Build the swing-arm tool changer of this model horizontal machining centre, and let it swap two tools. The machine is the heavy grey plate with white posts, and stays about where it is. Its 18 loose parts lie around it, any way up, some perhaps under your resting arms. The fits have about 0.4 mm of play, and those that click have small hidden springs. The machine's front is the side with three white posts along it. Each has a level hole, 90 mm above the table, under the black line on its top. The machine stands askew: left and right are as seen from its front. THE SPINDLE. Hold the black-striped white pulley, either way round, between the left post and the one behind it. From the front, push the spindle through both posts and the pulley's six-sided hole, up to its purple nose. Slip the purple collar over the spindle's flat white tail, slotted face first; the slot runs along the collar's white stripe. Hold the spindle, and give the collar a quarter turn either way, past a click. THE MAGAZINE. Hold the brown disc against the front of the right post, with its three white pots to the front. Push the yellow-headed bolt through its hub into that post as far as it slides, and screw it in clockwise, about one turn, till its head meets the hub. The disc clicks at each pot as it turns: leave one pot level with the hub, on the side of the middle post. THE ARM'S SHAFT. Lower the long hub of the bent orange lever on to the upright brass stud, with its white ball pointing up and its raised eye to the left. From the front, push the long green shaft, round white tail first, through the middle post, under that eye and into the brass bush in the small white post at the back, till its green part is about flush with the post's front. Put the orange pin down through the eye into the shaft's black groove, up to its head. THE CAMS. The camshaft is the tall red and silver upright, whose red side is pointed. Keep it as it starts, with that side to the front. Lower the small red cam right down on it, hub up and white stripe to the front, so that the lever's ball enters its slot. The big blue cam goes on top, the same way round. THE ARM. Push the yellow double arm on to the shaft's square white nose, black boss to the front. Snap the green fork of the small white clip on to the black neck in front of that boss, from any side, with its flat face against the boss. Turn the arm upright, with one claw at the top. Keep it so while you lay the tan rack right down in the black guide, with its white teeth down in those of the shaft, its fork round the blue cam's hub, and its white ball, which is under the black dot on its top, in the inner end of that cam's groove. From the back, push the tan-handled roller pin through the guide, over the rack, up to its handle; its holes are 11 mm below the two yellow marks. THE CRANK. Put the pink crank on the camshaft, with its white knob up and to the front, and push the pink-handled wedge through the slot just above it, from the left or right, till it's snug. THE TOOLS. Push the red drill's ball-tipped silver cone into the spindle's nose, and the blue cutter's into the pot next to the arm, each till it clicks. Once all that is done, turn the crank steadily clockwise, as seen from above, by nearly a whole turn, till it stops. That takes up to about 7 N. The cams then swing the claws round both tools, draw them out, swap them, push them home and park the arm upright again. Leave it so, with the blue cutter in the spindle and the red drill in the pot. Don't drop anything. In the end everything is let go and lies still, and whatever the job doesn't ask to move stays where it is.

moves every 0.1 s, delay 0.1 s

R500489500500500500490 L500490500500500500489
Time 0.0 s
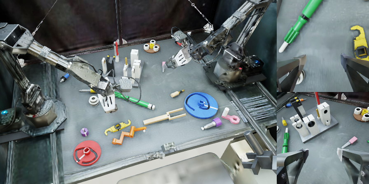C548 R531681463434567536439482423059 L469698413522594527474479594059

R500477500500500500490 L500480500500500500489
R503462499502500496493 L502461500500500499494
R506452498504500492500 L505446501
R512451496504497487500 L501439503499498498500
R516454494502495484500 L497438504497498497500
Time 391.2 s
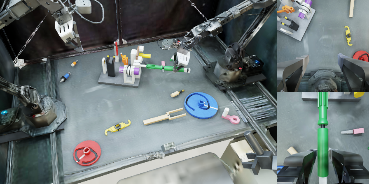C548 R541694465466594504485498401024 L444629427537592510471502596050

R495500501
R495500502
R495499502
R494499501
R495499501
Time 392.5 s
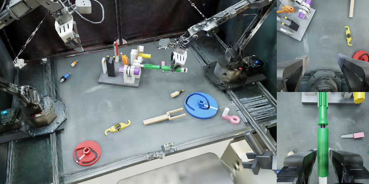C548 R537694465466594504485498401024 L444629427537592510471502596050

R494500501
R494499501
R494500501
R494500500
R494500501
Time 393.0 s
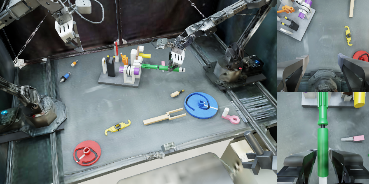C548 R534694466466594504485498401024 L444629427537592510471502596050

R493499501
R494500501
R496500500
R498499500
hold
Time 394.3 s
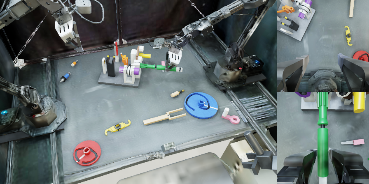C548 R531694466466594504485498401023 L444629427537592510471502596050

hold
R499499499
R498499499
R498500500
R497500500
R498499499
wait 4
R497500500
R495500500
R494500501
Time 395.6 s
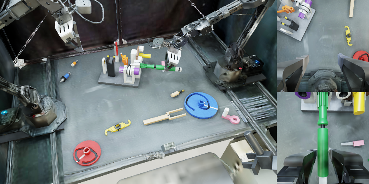C548 R530693467466594504485498401023 L444629427537592510471502596050

R493500501
R493500501
R493500500
R494500501
R493500501
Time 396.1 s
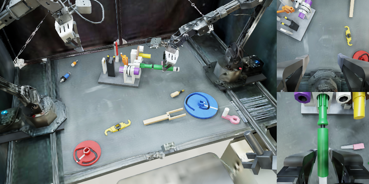C548 R527693467466594504485498401023 L444629427537592510471502596050

R493500501
R494500500
R494500501
R494500501
R493500501
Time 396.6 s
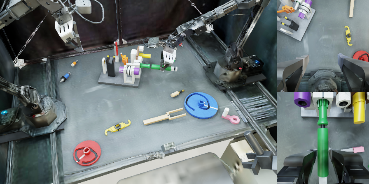C548 R525693467466594504485498401023 L444629427537592510471502596050

R494500500
R494500501
R494500501
R496500500
hold
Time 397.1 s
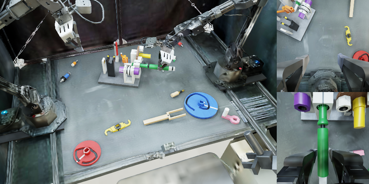C548 R522693468466594504485498401023 L444629427537592510471502596050

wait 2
R498500500
R496500501
R494500501
R494500501
R494500501
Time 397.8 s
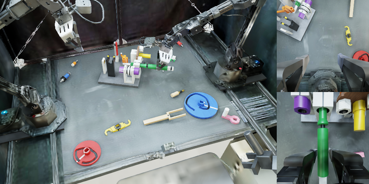C548 R520693468466594504485498401023 L444629427537592510471502596050

R494500501
R494500501
R494500501
R494500501
R494500501
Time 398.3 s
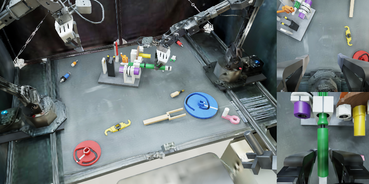C548 R517693469466594504485498401023 L444629427537592510471502596050

R494500501
R495500501
R495500501
R494500501
R494500501
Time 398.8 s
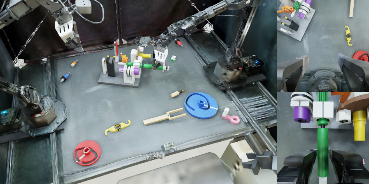C548 R514693469466594504485498401023 L444629427537592510471502596050

R494500501
R497500501
hold
hold
hold
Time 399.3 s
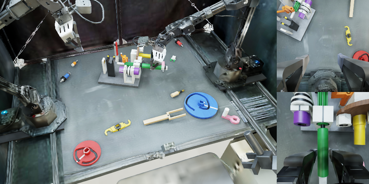C548 R513693469466594504485498401023 L444629427537592510471502596050

hold
R498500500
R496500500
R494500500
R494500501
R494500501
R494500501
R494500501
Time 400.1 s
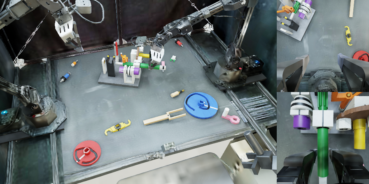C548 R511693470466594504485498401023 L444629427537592510471502596050

R494499500
R493499500
R493500501
R493499500
R493499500
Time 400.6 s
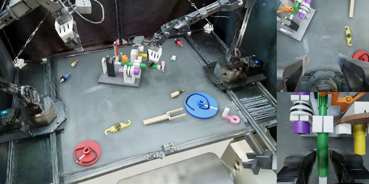C548 R508693470466594504485498401023 L444629427537592510471502596050

R494500500
R493500501
R500500500
R500500500
hold
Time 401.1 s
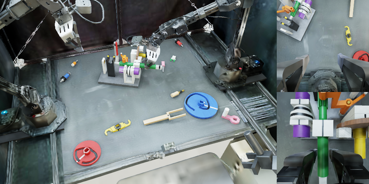C548 R506693470466594504485498401023 L444629427537592510471502596050

hold
R499500500
R496500501
R494500501
R493500501
R492500501
R493501502
R495500501
R500500500
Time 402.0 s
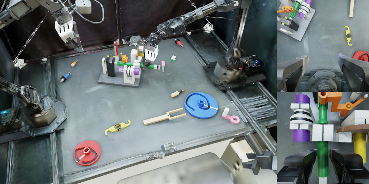C548 R504693471466594503485498401023 L444629427537592510471502596050

R500500500
hold
hold
R499500500
R498501500
R498500500
R497501500
R500500500
R500500500
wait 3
R501499500
R501499500500500500514
R500499500500500500512
R500499500500500500510
hold
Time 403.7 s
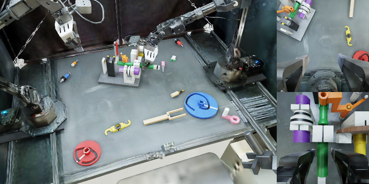C548 R504693471466594503485498401034 L444629427537592510471502596050

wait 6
R502495500
R503491500
R504485499
R504482499
R504480499
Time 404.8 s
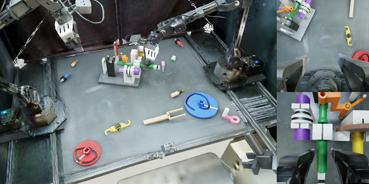C548 R505690471467594504485499401034 L444629427537592510471502596050

R504480499
R504481499
R504481498
R516485496499500499500
R525488494499500497500
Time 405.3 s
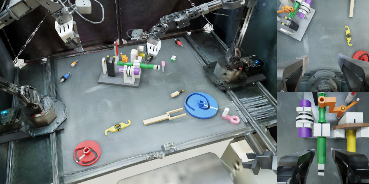C548 R508683471467594503484498401034 L444629427537592510471502596050

R529493492499500495500
R529500492499500495500
R525503493500500495500
R521504495500500496500
R518505495500500496500
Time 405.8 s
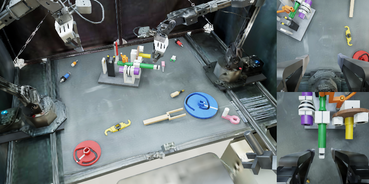C548 R518680469472596503484498401034 L444629427537592510471502596050

R513505497500500497500
R509508497
R507511498
R506512498
R505511498
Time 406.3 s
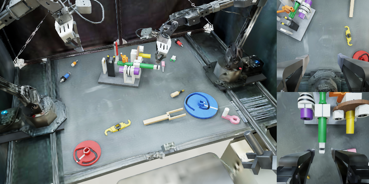C548 R520682468473596502484498401034 L444629427537592510471502596050

R504511498
R504511498
R504511498
R504509498
R504508498
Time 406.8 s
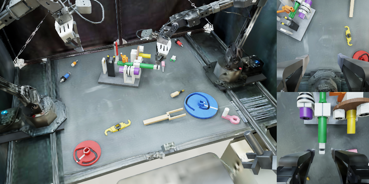C548 R520683468472596502484498401034 L444629427537592510471502596050

R504508498500500497500
R504508498
R504507498
R504506498
R504507498
R503506498
R503506498
R503506498
R503506498
R503506498
R503505498
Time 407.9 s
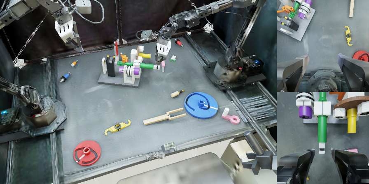C548 R520684468473596502484498401034 L444629427537592510471502596050

R503504499
R502503499
R502502500
R502502500
R502502500
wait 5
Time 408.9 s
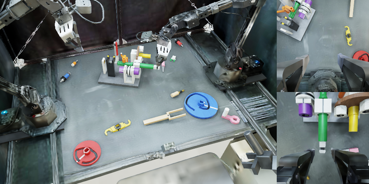C548 R521685468474597502484498401034 L444629427537592510471502596050

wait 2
R499502500
R498504500
R498510500
R497512500
R498510501
R498508501
R498509501
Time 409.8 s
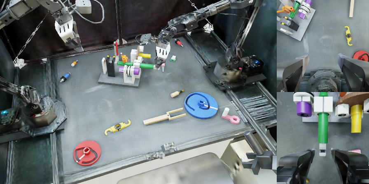C548 R520689468474597502484498401034 L444629427537592510471502596050

R498509501
R498506501
R499506501
R499506501
R499505501
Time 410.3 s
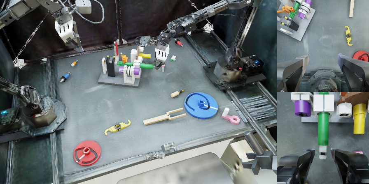C548 R519692468474597502484498401034 L444629427537592510471502596050

R499504501
R499502501
R500501501
R500501501
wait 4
R500500501499500500466
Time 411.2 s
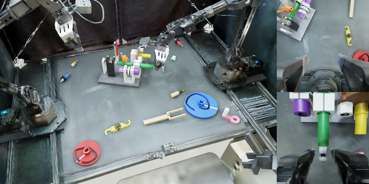C548 R519693468474597502484498401034 L444629427537592510471502596050

R500500501499500500466
R500500502500500500480
R500500501500499500485
R500500501500499500485
R500500502500499500485
R500500502
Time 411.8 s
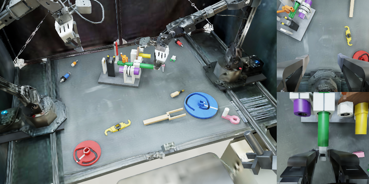C548 R519693468474597502484498401016 L444629427537592510471502596050

hold
hold
hold
hold
hold
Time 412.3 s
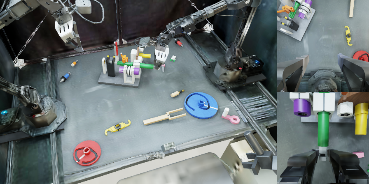C548 R519693468474597502485498401016 L444629427537592510471502596050

R499500501
R497500501
R497500501
R495500501
R500500500
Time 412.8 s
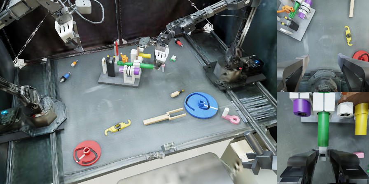C548 R519693468474597502485498401016 L444629427537592510471502596050

R500500500
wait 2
R499499500
R499498500
R499498501
R498497500
R498497501
R498498501
R498497501
R498497501
R498497501
R498497501
R498497501
R498497501
R498498500
R498498500
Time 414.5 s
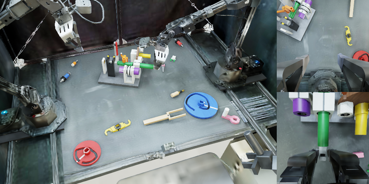C548 R519693468475597502485498401016 L444629427537592510471502596050

R498498500
R497498500
R497498500
R498498500
R498498500
R498499500
R498499501
R498499500
R498498500
R498498500
R498499500
R498498500
R498498500
R498499500
R498499500
R497498500
R497499500
R496499500
R495499501
R496499501
R496499501
R497499501
R498499500
R498499500
R497499501
R498499500
R498499500
R498499500
R498499500
R498499500
R498499500
R498499500
R498499500
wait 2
R498499500
R496500500
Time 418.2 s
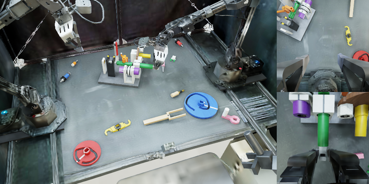C548 R518693468475597502485498401016 L444629427537592510471502596050

R496500501
R496500501
R498501500
hold
hold
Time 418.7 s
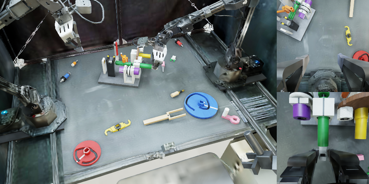C548 R516693468474597502485498401016 L444629427537592510471502596050

hold
R498500500
R497500500
R496500501
R496500501
R496500501
R500500500
R500500500
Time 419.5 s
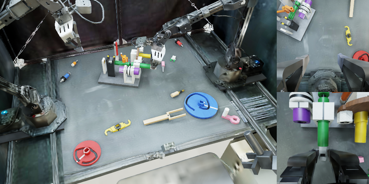C548 R514693469474597502484498401016 L444629427537592510471502596050

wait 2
R499500500
R497501501
R496500500
R496501501
R496501501
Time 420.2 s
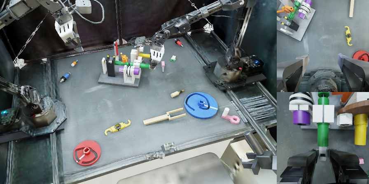C548 R513693469474597502484498401016 L444629427537592510471502596050

R495501501
R495501500
R496501501
R500500500
R500500500
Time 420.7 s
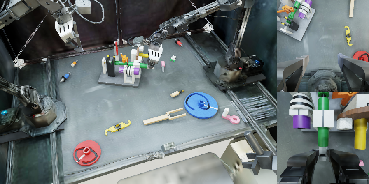C548 R511693469474597502484498401016 L444629427537592510471502596050

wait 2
R501500499
R502499498
R502499497
R503499497
R503499498
R502499498
R502499498
R502499498
R502499498
R502499498
R502499498
R502499497
R502499498
R502499498
R502499498
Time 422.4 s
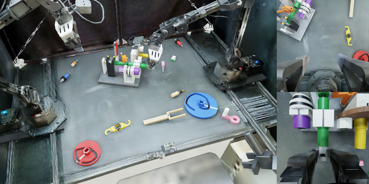C548 R512693469475597502484498401016 L444629427537592510471502596050

R501500498
R501500498
R501499498
R501499498
R501500498
R501500498
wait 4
R499500499
R497499499
R497500500
R495500500
R495500500
R495500500
R495500500
R495500500
R495500500
R495500500
R497500500
R498500500
R500500500
